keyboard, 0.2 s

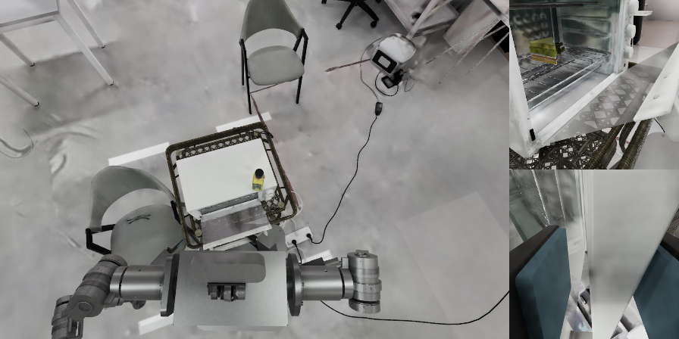R 7 1254 101, -70 48 53, 18 83 -53, 27. L -277 1188 50, 65 6 76, 76 2 -65, 82. Camera 1412, 2 94 34, 100 -2 0

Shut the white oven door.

R> a2 r10 w6 k1
